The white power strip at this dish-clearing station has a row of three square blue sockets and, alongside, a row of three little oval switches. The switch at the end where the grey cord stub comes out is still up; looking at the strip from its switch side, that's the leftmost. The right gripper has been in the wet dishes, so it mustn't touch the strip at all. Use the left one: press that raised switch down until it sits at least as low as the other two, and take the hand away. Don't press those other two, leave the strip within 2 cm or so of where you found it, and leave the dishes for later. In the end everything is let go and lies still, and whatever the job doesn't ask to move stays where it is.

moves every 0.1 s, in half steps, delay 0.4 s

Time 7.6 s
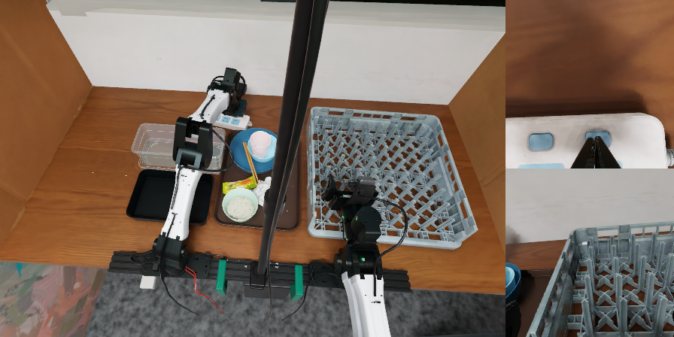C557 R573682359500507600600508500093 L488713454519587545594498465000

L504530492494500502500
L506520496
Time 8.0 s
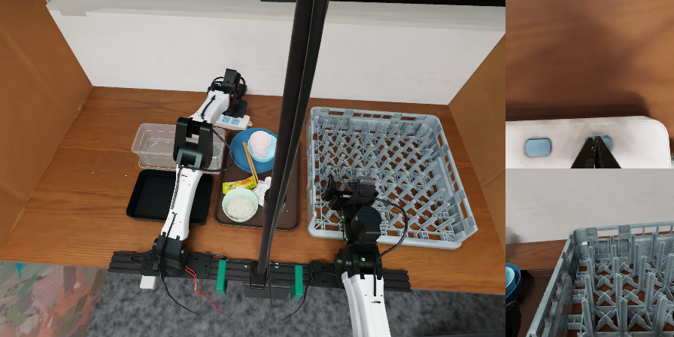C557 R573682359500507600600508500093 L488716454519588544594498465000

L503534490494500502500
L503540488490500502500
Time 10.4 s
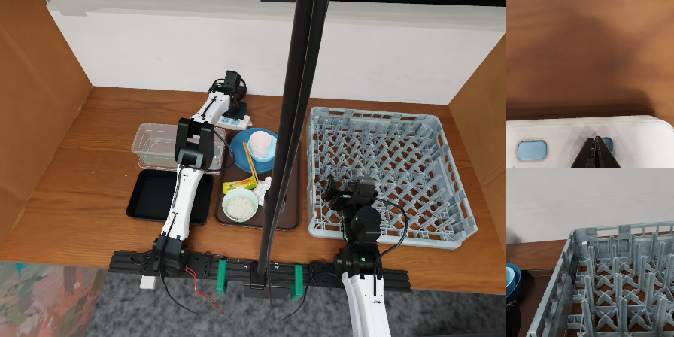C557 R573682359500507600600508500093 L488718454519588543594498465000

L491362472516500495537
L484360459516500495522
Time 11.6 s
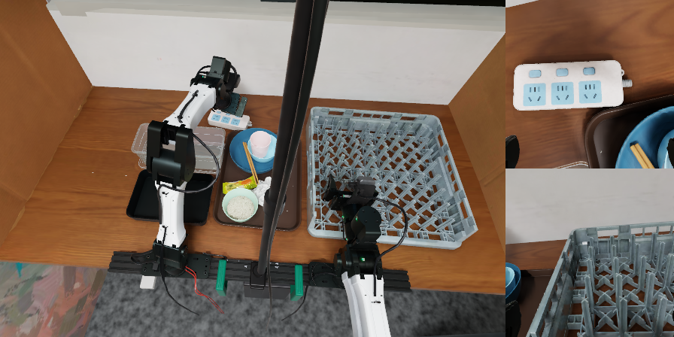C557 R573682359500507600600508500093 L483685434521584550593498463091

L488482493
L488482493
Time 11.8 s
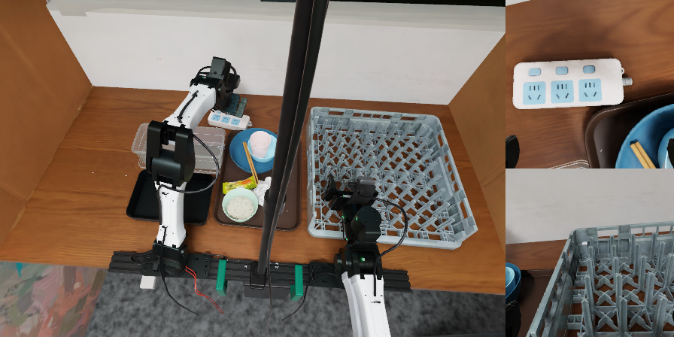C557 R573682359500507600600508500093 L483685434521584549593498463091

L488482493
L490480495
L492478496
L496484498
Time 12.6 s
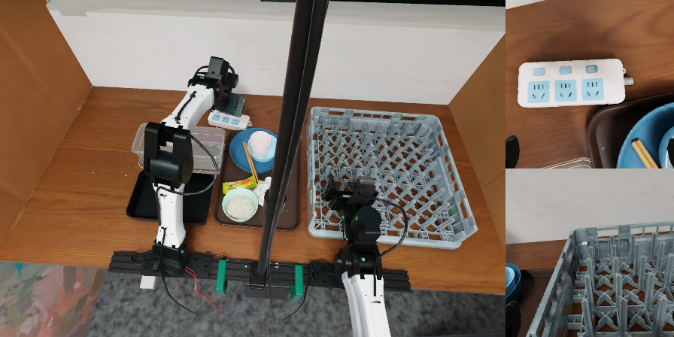C557 R573682359500507600600508500093 L482683433521584551593498464091

hold
hold
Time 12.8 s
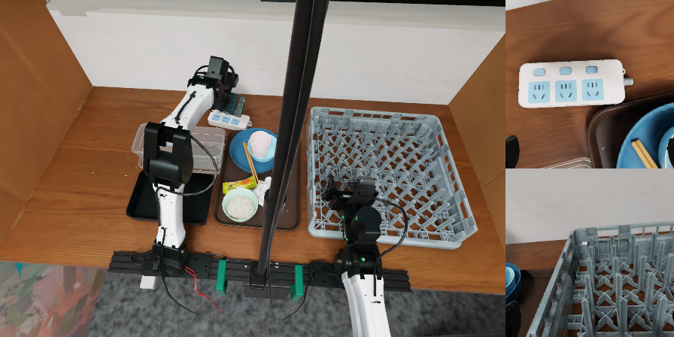C557 R573682359500507600600508500093 L482683433521583551593498464091

hold
hold
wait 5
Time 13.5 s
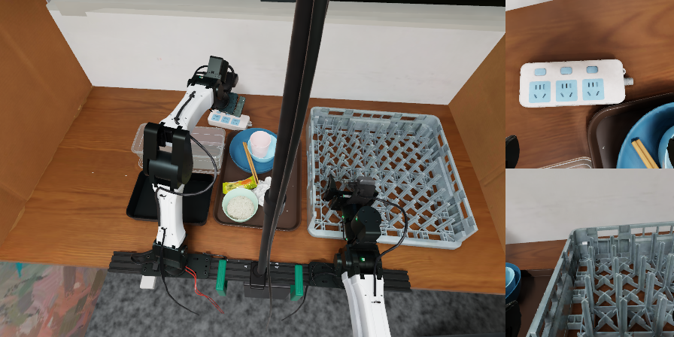C557 R573682359500507600600508500093 L482683433521583551593498464091

done
